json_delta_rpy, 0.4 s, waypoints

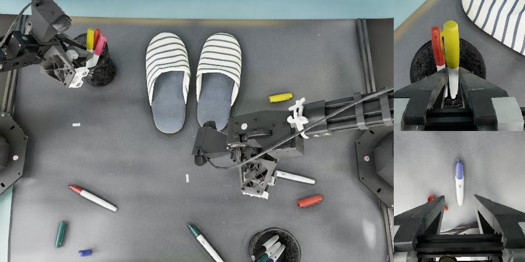R -24 -171 60, -9 -42 -90, 97 -22 0, 33. L 213 230 106, 45 -49 -75, -74 -67 0, 10. Camera -159 -21 784, 28 1 -96, 2 -100 -1

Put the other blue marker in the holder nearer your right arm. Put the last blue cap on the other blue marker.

{"right": {"position": {"x": -0.2, "y": -0.5, "z": 0.1}, "rotation": {"roll": 0.4, "pitch": 0.1, "yaw": 0.2}}, "left": {"position": {"x": -0.5, "y": -0.3, "z": -0.5}, "rotation": {"roll": -0.2, "pitch": 0.1, "yaw": 0.1}, "grip": 0.33}}
